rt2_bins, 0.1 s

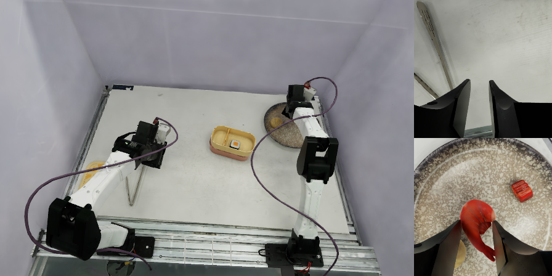R 598 -374 69, 59 -44 -68, -59 -81 2, 39. L 291 224 121, 48 -13 -87, -26 -96 0, 25. Camera -123 32 950, 54 0 -84, 5 -100 3

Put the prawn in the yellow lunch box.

0 121 136 132 129 130 126 187 128 128 128 128 128 128 176
